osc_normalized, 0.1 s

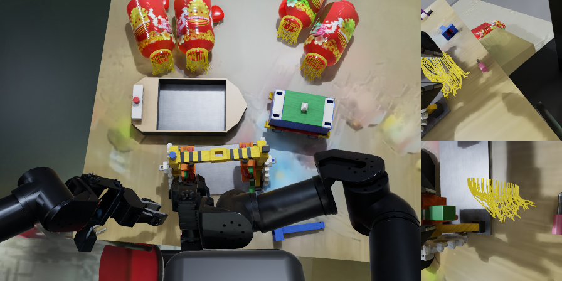R 309 74 112, 48 6 -87, -6 100 3, 36. L 229 150 112, -11 -67 -73, 66 50 -56, 32. Camera 155 20 1162, 24 0 -97, 0 -100 0

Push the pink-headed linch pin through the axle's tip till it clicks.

[0.000, 0.000, 0.000, 0.000, 0.000, 0.000, 1.00, -0.023, -0.011, -0.010, 0.031, -0.066, -0.078, 0.41]
